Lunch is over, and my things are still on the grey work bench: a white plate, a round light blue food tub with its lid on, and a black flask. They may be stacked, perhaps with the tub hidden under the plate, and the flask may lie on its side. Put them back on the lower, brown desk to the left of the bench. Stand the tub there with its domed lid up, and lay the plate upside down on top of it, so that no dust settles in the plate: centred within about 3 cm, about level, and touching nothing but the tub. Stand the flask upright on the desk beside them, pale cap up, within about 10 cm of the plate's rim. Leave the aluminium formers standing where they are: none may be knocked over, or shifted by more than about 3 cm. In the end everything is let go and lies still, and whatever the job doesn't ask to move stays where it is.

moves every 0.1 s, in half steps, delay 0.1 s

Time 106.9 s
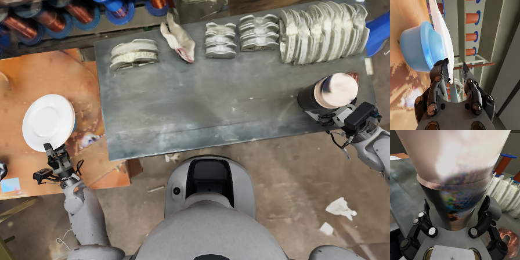C586 R581660280430506571570490571120e633604176 L345682239461482590507402484037e419654134

L502506502500500500525
L502506502500500500536
L502506500500500500524
L502504500500500500513e512508507
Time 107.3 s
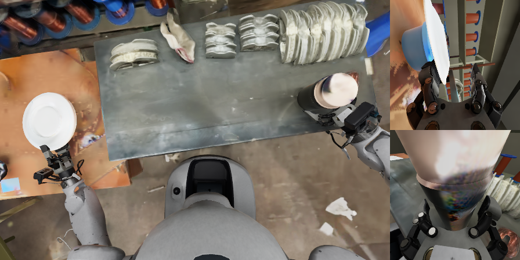C586 R581660281430506571570490571120e633604176 L345683240461482590508402484076e419654135

L504504500e512508505
hold
hold
hold
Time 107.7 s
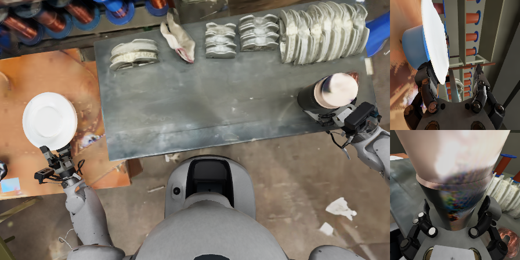C586 R581660281430506571570490571120e633604176 L345683240461482590508402484083e420655135

R500500500500500502460
R500500500500500502460
R498500498500500500460
R498500498500500500460
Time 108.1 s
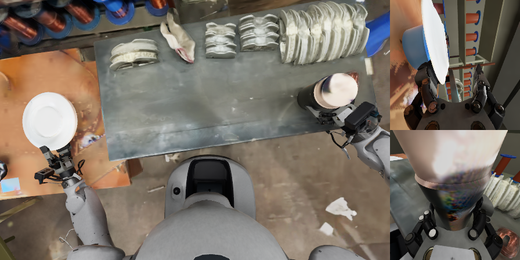C586 R581660281430506571570490570096e633605176 L345683240461482590508402484083e420655136

R498500498500500500460
R500500500500500500460
R500488500 L503502490
R500476500 L509504479
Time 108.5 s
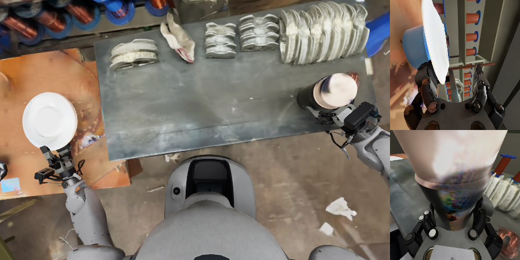C586 R581660281430506571570491571096e633604175 L346684239461482590508402484083e421655135

R500472500 L509502477
R498466502 L509500477
R496464502 L510498475
R494460502502498500490 L512500473
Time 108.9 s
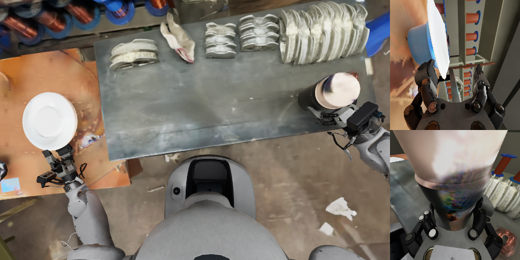C586 R580657280430507571570491571096e633601174 L347685235461482590507402484083e423654133

R494460502 L512498473e525500490
R494458504 L510498473e528502492
R494466504502498500490 L507498478
R468460498498492500490 L512478471
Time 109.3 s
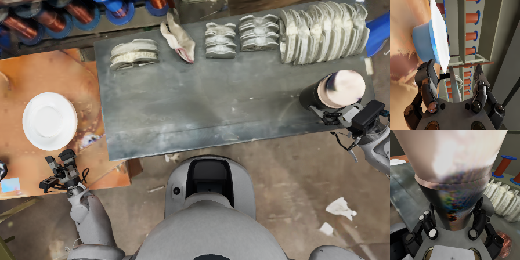C586 R579651280429508570569491571096e633598173 L350685230461483590507402484083e427654130

R442452496494488498490 L517460459
R446458495496488498490 L512462469
R464474498498492500490 L505470486
R472486500498494500490 L504470496
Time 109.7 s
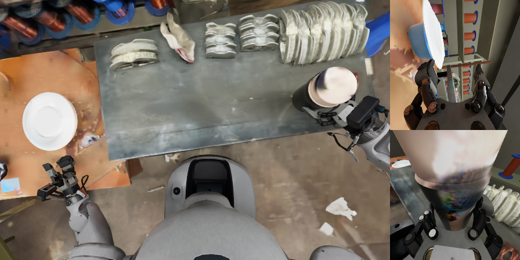C586 R570646278424513564564495577096e633596172 L352678224461482590507402484083e431650125

R470484500500494500490 L504472494e515494491
R468484498500494500490 L504472494e515494491
R468484498498494500490 L504470494
R466484498498494500490 L504470494
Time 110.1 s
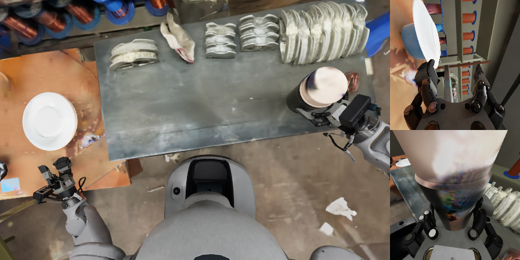C586 R565645278422515561561496579096e633597172 L353674223461482590507402484083e433648123

R474484500500494502490 L502478494
R474484500500494502490 L504480498500502502537
R472486502498494500490 L506478500500504502537
R466484500498494500490 L508476501500504502524
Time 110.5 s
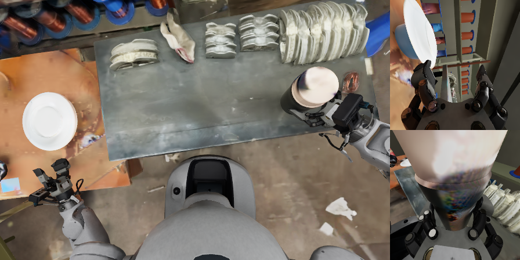C586 R559645277420518557557498582096e633598173 L354669223462482591508402484114e434646121

R466484498498494500490 L508476501500504504506
R468484498498494502490 L508474501
R468484500500494502490 L508474501500504502500
R466486498500492500490 L508476501500504502500
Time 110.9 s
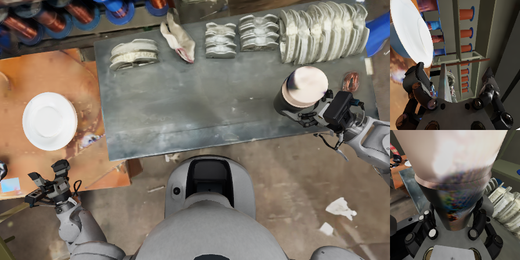C586 R554644276418520554555500584096e633600174 L355665223464482592509402484120e434645119

R472484498498494500490 L506480502
R472484500498494502490 L510482505500504504500
R470484500500494502490 L512482505500506506500
R466484498498494502490 L514482507501508508500
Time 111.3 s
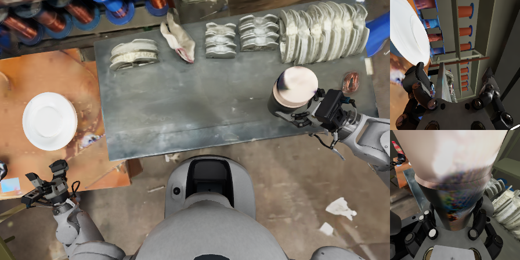C586 R548643275416522549551502586096e633603176 L357661224467481593511402484120e434643118

R466484498498494500490 L517482509501508508500
R468484500500494500490 L517482509500506506500
R468484500500494502490 L516482507500506506500
R468484498498494502490 L514482507500508506500
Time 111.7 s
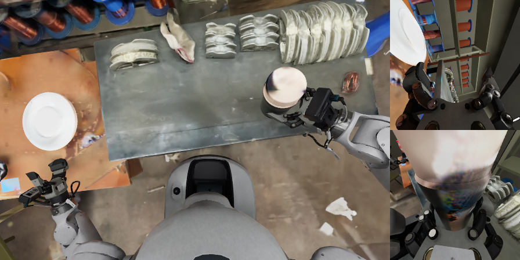C586 R542643274414524545547504588096e633607179 L360658225472479594514402483120e433642118

R472484498498494500490 L512486507500506506500
R472484500500494500490 L514484507500506506500
R470484500500494502490 L517486509500508506500
R466484498498494502490 L517484511501508508500
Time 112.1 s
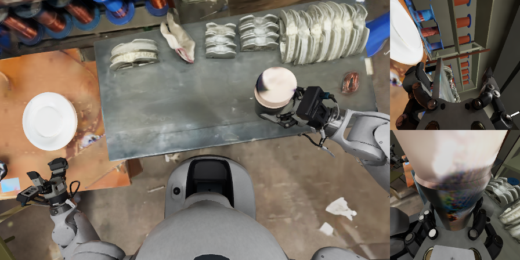C586 R537642274413526541544506590096e633610181 L362656226477479595516403482120e432642117

R466484498498494500490 L517484511501508508500
R466482498498494502490 L519484509501508508500
R468482498498494502490 L519484509501508508500
R468484498498494500490 L519484511501510508500
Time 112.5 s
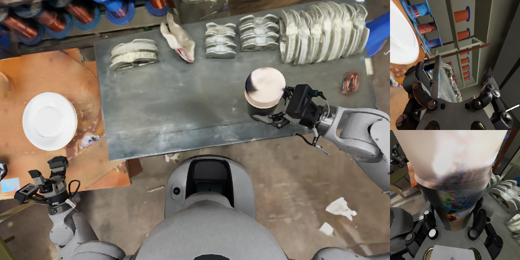C586 R530642273411529536540510591096e631614185 L366654228484478596521404481120e431641117

R472482500500494502490 L515486509500508506500
R472482500500494502490 L514488507500506506500e500504502
R470486500498494500490 L519486509500508506500e500504502
R468484500498494502490 L517484511502508506500
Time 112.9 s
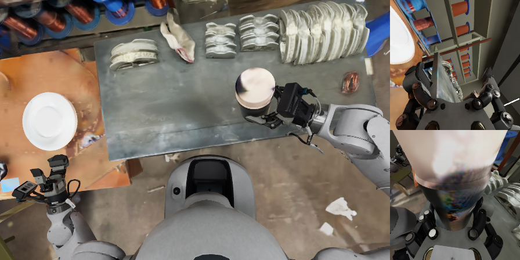C586 R525641272410530532536511592096e630618189 L369651230490477597524405480120e430641117

R468484498498494502490 L517484511502508508500
R468488498498494500490 L519484511501508508500
R468486498498494500490 L519484511500508506500
R468486500498494502490 L519484511500508506500
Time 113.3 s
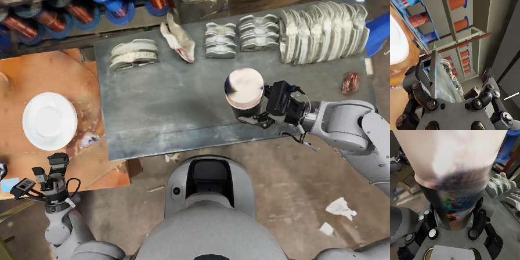C586 R520640271409532527533513593096e628621193 L372649231495476597527406478120e429641117

R474486500498494502490 L514488507500508506500
R474488500498496500490 L516488507500508506500
R470488500498496500490 L517486509501506508500
R468486496496494502490 L519484511501508508500
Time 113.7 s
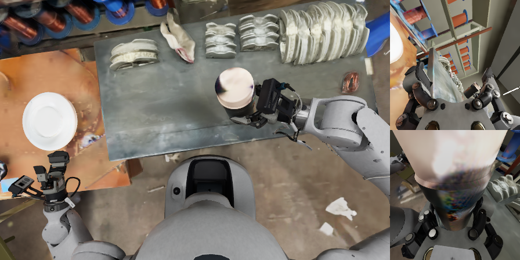C586 R515639271409533523530516594096e625624197 L375647233501476597529407477120e427641117

R468486496496492502490 L519484511501508508500
R468488498498494500490 L519484509501508508500
R468486500498494500490 L519484509500510506500
R468486498498492502490 L519484509500510506500
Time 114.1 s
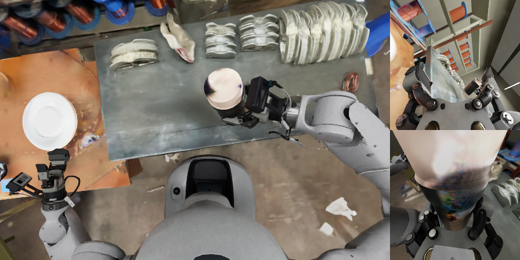C586 R509638270408535518526519595096e622627203 L378645235507477597532409476120e426640118

R472488500498494502490 L516488507500506506500e498504504
R472488498498496500490 L516488507500506506500e498506504
R470486498498496500490 L517486509502508506500
R468486496496494502490 L517484511502508508500
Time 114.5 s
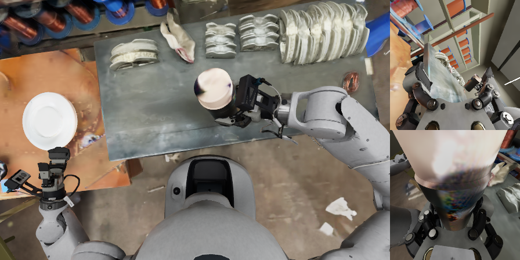C586 R503638269408536514522521595096e619629207 L381643236513477597535410474120e424641118

R468488496496492500490 L519484511502508508500
R468488498498492500490 L521484511501508508500
R468486498498494502490 L519484511501508508500
R468488496496494500490 L519484509500510506500
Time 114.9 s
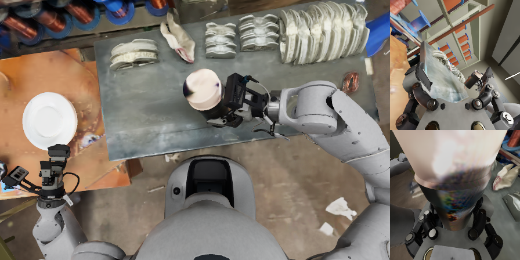C586 R498637268407536508518524595096e615630213 L384640238519478596538412472120e422640119

R474488498 L516488507500508506500
R472486498498496502490 L517486509500506506500
R470488498496494500490 L519486509500508506500
R468488496496492500490 L519486509500510506500
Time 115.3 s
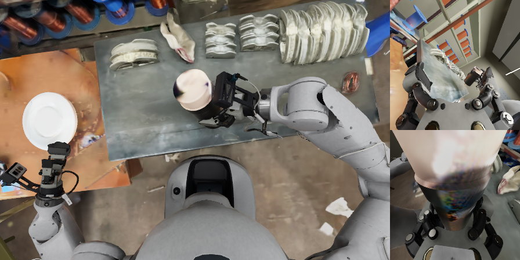C586 R492636267407537504515527595096e611631217 L387638240525479595540413470120e420640119

R468486498498494502490 L519486509501508508500
R468488496498494500490 L519484511501508508500e492504506
R468488496496494500490 L519484511500508506500
R468486496496494500490e467508524 L519484511502508506500
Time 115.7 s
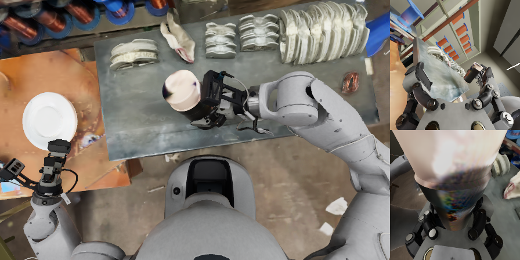C586 R486636266408538499511529595096e606631222 L390636242531480593542415468120e418640120

R474488498498494500490e473508518 L516488507502508506500
R472486498498494502490 L516488507500508506500
R470486498496494502490 L519486509501508508500
R468486496496494500490 L521484511501508508500
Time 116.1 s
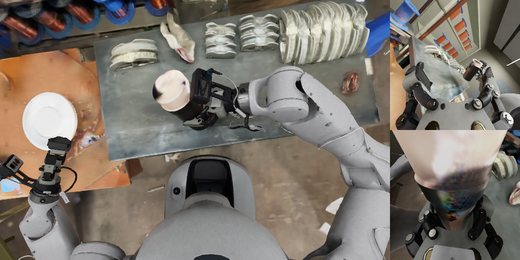C586 R481635266408539494508532594096e601632225 L393634243536481591544417466120e415640121

R468488496498494500490 L521484509500508506500
R468488496498494500490 L521484509502508506500
R468488494496494500490 L519486509502508508500
R468486496496494500490 L521486511501510508500
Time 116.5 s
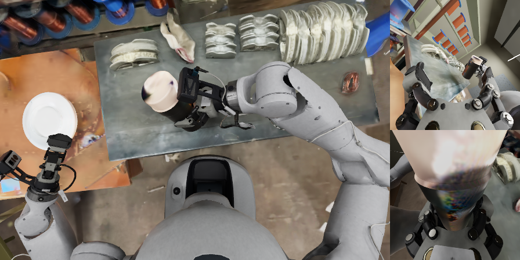C586 R475634265409540489504535594096e596632229 L396632245541483589546419463120e413640122

R474488496496494502490 L517486509500508506500
R472488496496494502490 L516486507500508506500
R470490496498494500490 L518486507500508506500
R468486496498494500490 L521484509502508506500
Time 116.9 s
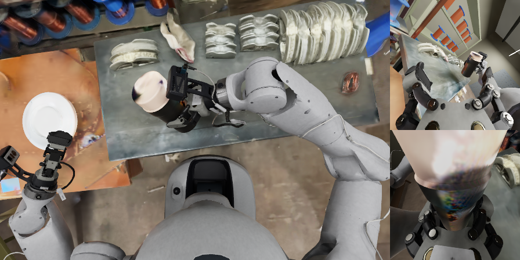C586 R470634264409540485501538593096e590631232 L399629246547485587547421461120e409639123

R468486494496492500490 L521486511502508506500
R468488494496492500490 L521486511501510508500
R468488494496494500490 L521486509501510508500
R468486494496494500490 L521484509500508506500
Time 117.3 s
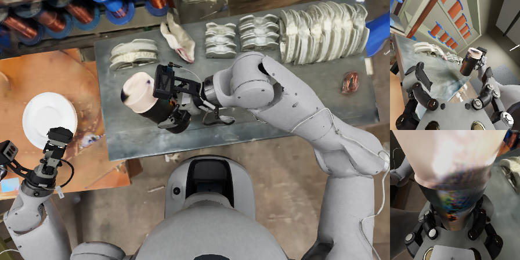C586 R464633263411540479497541591096e583630236 L403627249553487584549424457120e406638125

R474488496498494500490 L516488507500506504500
R474488496498494502490 L516488507500508506500
R470488496496494502490 L519486509501508508500
R468488494496494500490 L521484509502508508500
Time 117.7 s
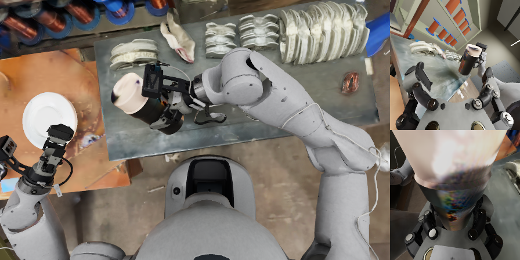C586 R459632263412540475494543590096e578629238 L406625250557489582550425456120e403638127

R468486494496494500490 L521486509502510506500
R468486494496492500490 L521486509500510506500
R468488494496492500490 L519488509500508506500
R466486494498494500490 L518486507500508506500
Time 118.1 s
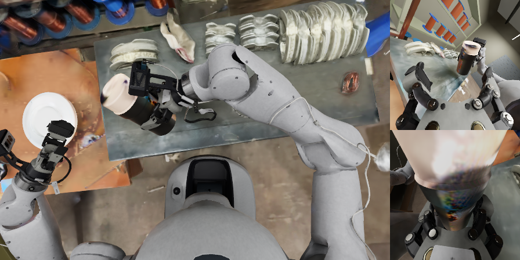C586 R453631262413540470490546588096e572627240 L409623252562491578550428453120e399637130

R472488494498494500490 L516488507500508506500
R474486494498494502490 L516488507500508506500
R474488496496496502490 L516488507500506506500
R474488496496494500490 L516488507500506506500
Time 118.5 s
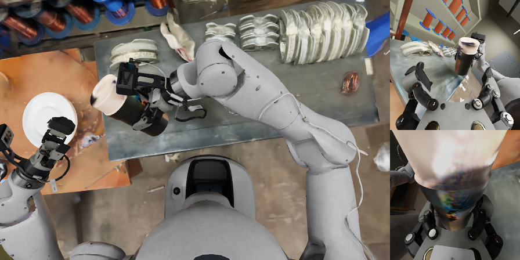C586 R447631261415539466487549586096e565625241 L412620253566495575551430450120e395635132

R476490496498494500490 L516490505500506506500
R478488495498496500490 L514490505500506504500
R480488493 L514490505502506504500
R482488495498496502490 L512492503502506504500
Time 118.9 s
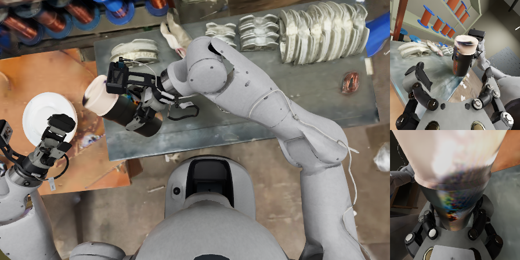C586 R444630260416540463486550585096e560624242 L414619254568496573552432449120e393635134

R484490497 L512494503500506504500
R484490497498496500490 L510494503
R486490495 L508494503500504502500
R486490497 L508494503
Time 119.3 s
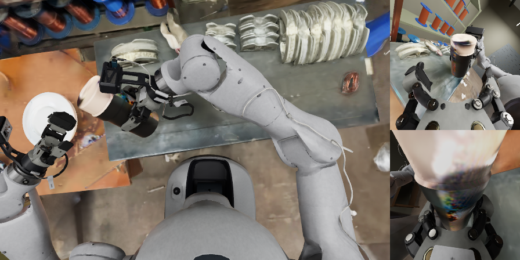C586 R441630260417539460484552584096e557623242 L416618255570498571552433447120e391634136

R488490497498498502490 L508494503500504502500
R488490497 L508496503
R488490497498496502490 L508496503500504502500
R488490497 L506496502
